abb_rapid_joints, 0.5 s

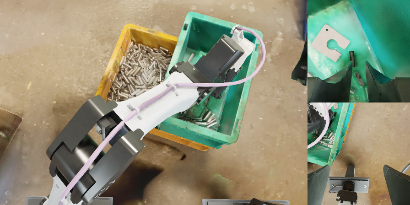R joints -11 86 111 -88 -6 -11, 275 -273 511, 46 2 -89, 2 -100 -1, 87. L joints -46 124 87 -12 5 -7, 354 -167 235, 39 -53 -75, -69 -71 14, 21. Camera 104 8 907, 27 1 -96, 2 -100 -1
T_ROB_R: MoveAbsJ [-10.9,86.3,111.3,-88.2,-6.0,-10.7], vmax, fine, tool0;
T_ROB_R: g_MoveTo 87.0;
T_ROB_L: MoveAbsJ [-46.4,123.8,86.8,-12.1,4.8,-7.0], vmax, fine, tool0;
T_ROB_L: g_MoveTo 21.3;

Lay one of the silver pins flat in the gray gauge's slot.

T_ROB_L: MoveAbsJ [-45.5,124.2,84.6,-11.3,6.4,-5.8], vmax, fine, tool0;
T_ROB_L: g_MoveTo 20.7;
